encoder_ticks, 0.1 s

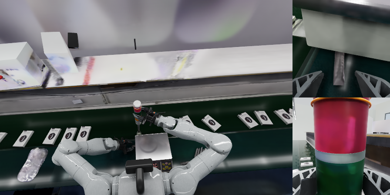R joints -156 28 150 -121 96 -16 6, 449 18 417, 47 88 5, 88 -47 0, 51. L joints 160 39 -112 -111 -68 -10 -11, 340 97 34, 17 -69 -70, -97 -25 0, 45. Camera -74 -43 1198, 64 -2 -77, -7 -100 -3
277,2367,3759,671,3143,1862,2113,51,3872,2493,770,789,1280,1939,1923,45

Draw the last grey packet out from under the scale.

282,2369,3758,662,3137,1864,2103,9,3877,2504,768,794,1274,1936,1928,45
